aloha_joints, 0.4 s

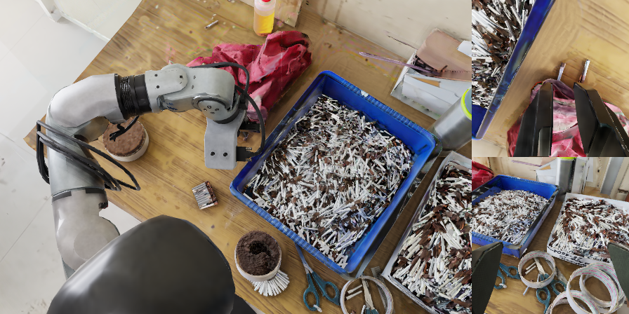R joints 10 -41 -89 -43 52 71 70, 176 -261 218, 85 45 -26, 46 -89 -1, 82. L joints -93 78 -72 -2 -2 -17 -79, 299 167 95, 16 -9 -98, -59 79 -17, 17. Camera 102 -44 756, 23 26 -94, 71 -70 -2
[-1.626, 1.353, -1.258, -0.035, -0.026, -0.299, -1.383, 0.21, 0.175, -0.721, -1.558, -0.744, 0.909, 1.246, 1.229, 1.00]

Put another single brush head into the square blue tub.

[-1.454, 1.367, -1.298, 0.194, 0.265, -0.706, -1.075, 0.20, 0.175, -0.721, -1.558, -0.744, 0.909, 1.246, 1.229, 1.00]
